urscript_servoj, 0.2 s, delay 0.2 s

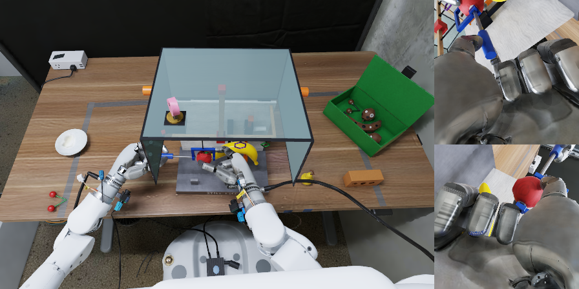R joints -83 -23 -32 -140 1 -33 -25, 400 41 169, 33 89 -31, -77 44 46, 43, tips -65 -139 231, -64 -194 231, -28 -145 132, -7 -147 129, 13 -153 122. L joints 70 48 21 -86 -31 -48 -13, 417 151 179, -4 -100 -9, 100 -3 -9, 9, tips -62 158 214, -64 177 216, -33 152 123, -12 153 120, 8 160 113. Camera 33 31 868, 51 -3 -86, -7 -100 0
servoj([-1.4416, -0.3999, -0.5644, -2.4433, 0.0125, -0.5791, -0.4288]) # right
rq_move(141) # right
set_thumb([-0.065, -0.139, 0.231]) # right
set_index([-0.064, -0.194, 0.231]) # right
set_middle([-0.028, -0.145, 0.132]) # right
set_ring([-0.007, -0.147, 0.129]) # right
set_little([0.013, -0.153, 0.122]) # right
servoj([1.2198, 0.8445, 0.3724, -1.5001, -0.5444, -0.8345, -0.2322]) # left
rq_move(231) # left
set_thumb([-0.062, 0.158, 0.214]) # left
set_index([-0.064, 0.177, 0.216]) # left
set_middle([-0.033, 0.152, 0.123]) # left
set_ring([-0.012, 0.153, 0.120]) # left
set_little([0.008, 0.160, 0.113]) # left

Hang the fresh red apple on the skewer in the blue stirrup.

rq_move(255) # right
servoj([1.2290, 0.8218, 0.3836, -1.5539, -0.4802, -0.7917, -0.1705]) # left
rq_move(255) # left
set_index([-0.064, 0.178, 0.217]) # left
